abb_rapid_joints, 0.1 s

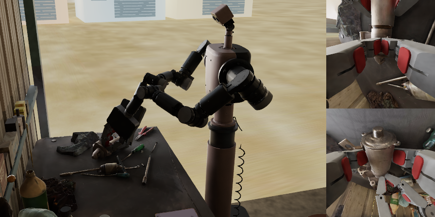R joints -49 116 -148 53 8 -65 10, 591 0 24, 45 31 -84, -75 64 -16, 36. L joints -135 -104 141 -63 -17 68 71, 629 71 57, 46 -35 -81, -65 49 -58, 11. Torso joints 79. Base. Camera 468 1687 856, -8 -94 -34, -100 8 0
T_ROB_R: MoveAbsJ [-48.6,115.9,-148.2,52.6,7.6,-65.4,10.3], vmax, fine, tool0;
T_ROB_R: g_MoveTo 36.3;
T_ROB_L: MoveAbsJ [-134.8,-104.2,140.9,-63.2,-16.9,68.0,70.9], vmax, fine, tool0;
T_ROB_L: g_MoveTo 10.9;
Set_torso [79.3];
Set_base [0.0,0.0,0.0];

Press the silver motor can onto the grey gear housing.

T_ROB_R: MoveAbsJ [-48.6,115.9,-148.2,52.6,7.6,-65.4,10.7], vmax, fine, tool0;
T_ROB_R: g_MoveTo 2.1;
T_ROB_L: MoveAbsJ [-135.0,-104.6,141.0,-62.3,-16.9,67.7,70.9], vmax, fine, tool0;
T_ROB_L: g_MoveTo 10.7;
